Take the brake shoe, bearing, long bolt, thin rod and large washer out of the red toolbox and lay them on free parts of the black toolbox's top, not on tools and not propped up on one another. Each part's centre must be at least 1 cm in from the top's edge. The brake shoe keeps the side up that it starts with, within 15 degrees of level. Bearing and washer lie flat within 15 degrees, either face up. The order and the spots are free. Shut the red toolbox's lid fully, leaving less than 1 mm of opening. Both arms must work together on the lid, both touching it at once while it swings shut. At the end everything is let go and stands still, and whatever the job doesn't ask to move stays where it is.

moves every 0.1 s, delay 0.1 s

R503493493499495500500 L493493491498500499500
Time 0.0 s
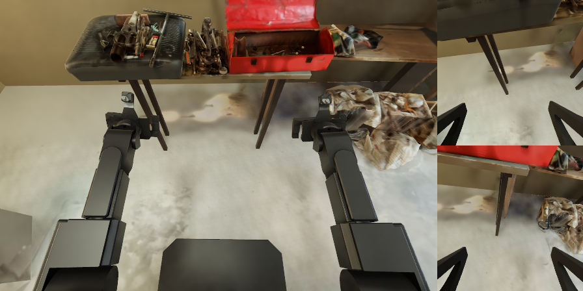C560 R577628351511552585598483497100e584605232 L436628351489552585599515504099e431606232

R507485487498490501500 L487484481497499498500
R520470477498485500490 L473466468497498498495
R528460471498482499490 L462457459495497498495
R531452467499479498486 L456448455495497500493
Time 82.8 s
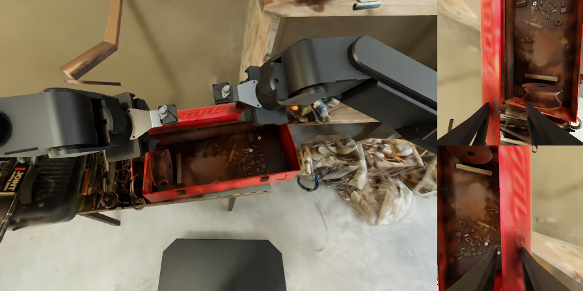C559 R511585317460586532485459590031e607554290 L467586304527582551518548414044e377536270

R507523465502498501508 L501537463495500502505
R506524465502498501505e513513481 L500537467495500502500
R507528466500499500507e512513481 L500537470493499501506
R507530465498498500505 L499535474491499501500
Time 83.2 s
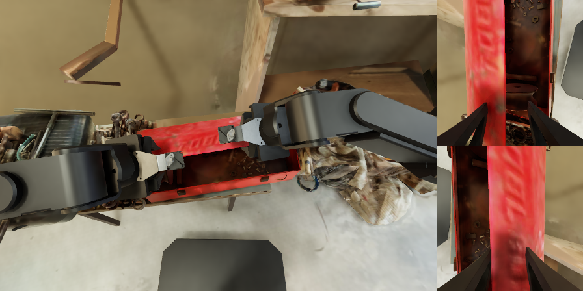C559 R513595307460584536484455588040e610561283 L469596293527583549517546413050e378544267

R505530469495499500515 L499532481492499501507
R506530472493499499513 L498529485493499501505
R504525482494499499512 L499525488494499500506
R506523487495500498506 L498522492495499500500
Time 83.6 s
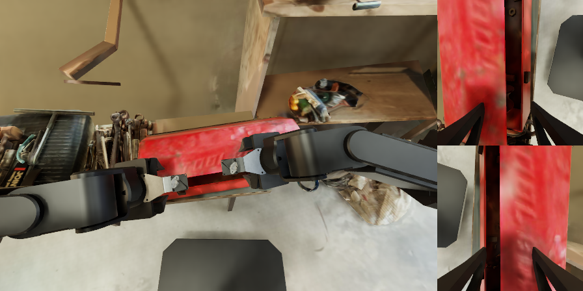C559 R513604297458586529483461591057e612565278 L469606287527587542517538409057e379549266

R505520493496501498500 L498519494496499501500
R506520494496501498500 L497517496497499501500e501509493
R505518496497501499500 L498515498e500509493
R505517497497501499500 L497513499
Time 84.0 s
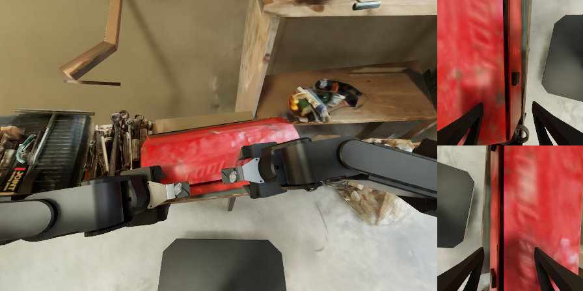C559 R514609296459587526483464592059e612567276 L469611285527588538517535408059e380552265

R506516497 L498511500
R505515499 L498511501
R505511498 L498509501
R505511498 L497508502
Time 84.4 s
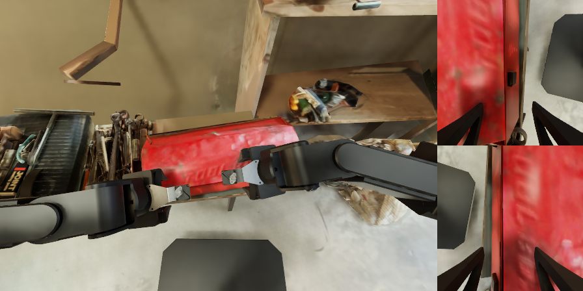C559 R514611296459587526483465592059e612568275 L469613285527588539517535408059e380553264

R505511497 L497508502
R505511497 L497508502
R505511497 L497508502
R505511497 L497508501
R505511497 L497508501
R505511497 L497508502
R508495492 L497492496
R512478488 L496477491
R526459481 L493458477
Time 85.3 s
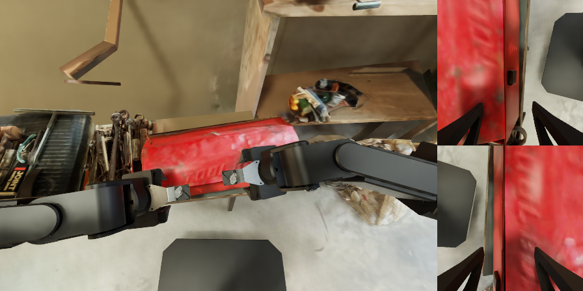C559 R516611293462590523483469594059e615565274 L468612284525589538517534408059e378552263

R534444478503499502500 L492443468
R536451484505499502500 L487451468
R528464485503499502500 L490471473
R513480491 L495485485
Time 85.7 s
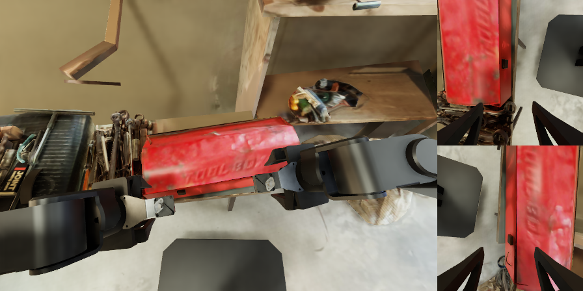C559 R529595286461589523484468594059e624556269 L465595275527587541517537409059e375546259

R504487497 L495491487496500500500
R499491499 L498488494
R500493499 L498489496
R500497498 L498492496e497495492
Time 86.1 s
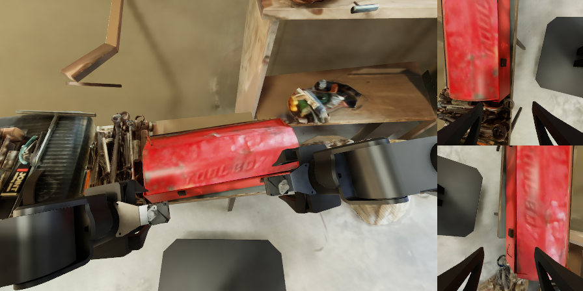C559 R530594286461589525484467593059e627554267 L465596273527588538517535408059e374545257

R500499498 L498495496
L498497495
R500498500 L498496496
L498496496
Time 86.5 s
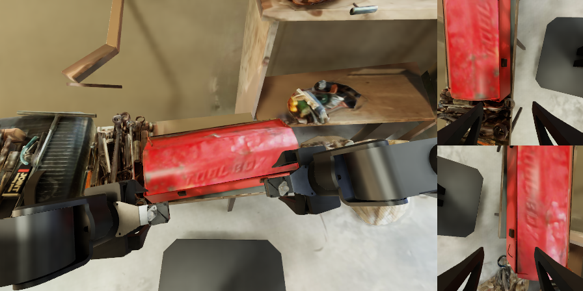C560 R533598284460589524484467593059e630557266 L468599272527588538518535408059e377549255

L497497497
L498498498
hold
hold
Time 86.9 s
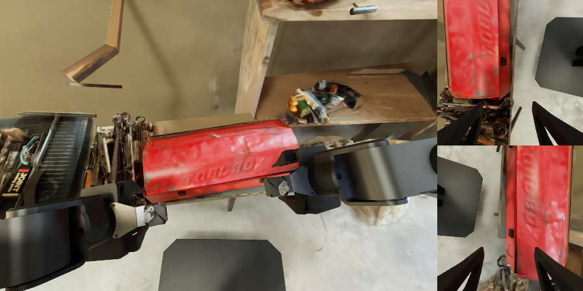C560 R533598284460588524484467593059e630558266 L467598271527589538518534408059e376549254

hold
hold
hold
hold
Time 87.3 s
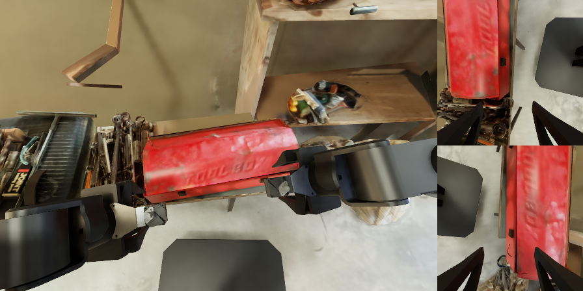C560 R533598284460588524484467593059e630557266 L467598271527588538518534408059e376549254

hold
hold
hold
hold
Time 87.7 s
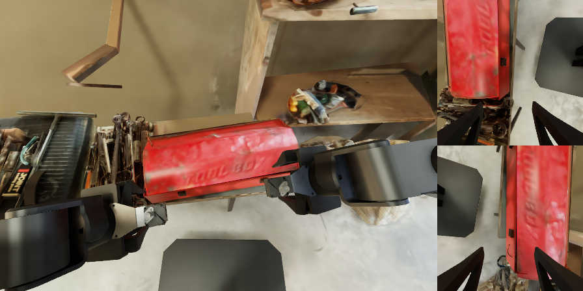C560 R533598284460588524484467593059e630557266 L467598271527589538518534408059e376549254

hold
hold
hold
hold
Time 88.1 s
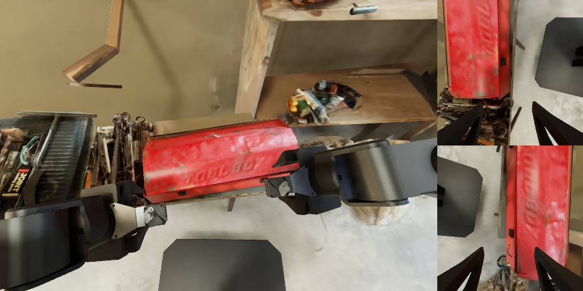C560 R533598284460588524484467593059e630557266 L467598271527589538518534408059e376549254

done
